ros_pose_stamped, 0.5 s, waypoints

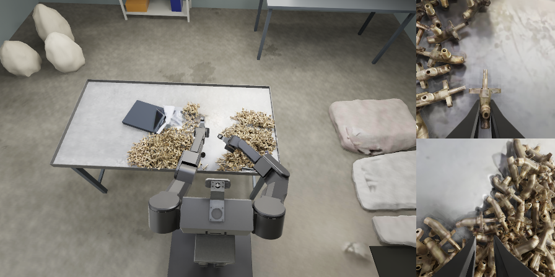R 545 -97 64, 37 3 -93, 83 -47 32, 20. L 662 100 30, 55 -2 -83, -2 -100 1, 12. Camera -194 29 1373, 52 2 -86, 5 -100 1
right_pose: {position: {x: 0.5454, y: -0.0966, z: 0.0639}, orientation: {x: 0.839, y: 0.510, z: 0.171, w: 0.084}}
right_gripper: {position: 0.0197}
left_pose: {position: {x: 0.6621, y: 0.1004, z: 0.0297}, orientation: {x: 0.958, y: -0.009, z: 0.288, w: 0.006}}
left_gripper: {position: 0.0117}

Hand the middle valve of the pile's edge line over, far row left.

right_pose: {position: {x: 0.5470, y: -0.0932, z: 0.0599}, orientation: {x: 0.836, y: 0.514, z: 0.171, w: 0.086}}
right_gripper: {position: 0.0206}
left_pose: {position: {x: 0.6657, y: 0.1055, z: 0.0311}, orientation: {x: 0.957, y: -0.003, z: 0.290, w: 0.000}}
left_gripper: {position: 0.0000}
